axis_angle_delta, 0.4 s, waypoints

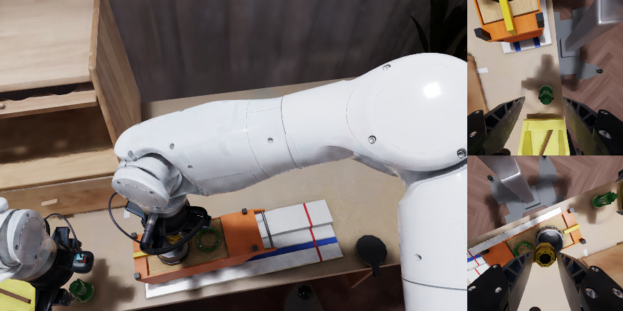R 346 66 178, -1 0 -100, 36 93 0, 38. L 297 278 108, 1 -4 -100, -99 11 -1, 62. Camera 88 -12 817, 54 -8 -84, -14 -99 0

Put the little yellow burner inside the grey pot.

right position: -0.6 1.2 0.2; rotation: 0.04 -0.13 0.99 2.5; gripper: 0.0
left position: -0.2 0.9 -0.4; rotation: 0.91 -0.04 -0.42 1.5; gripper: 6.2
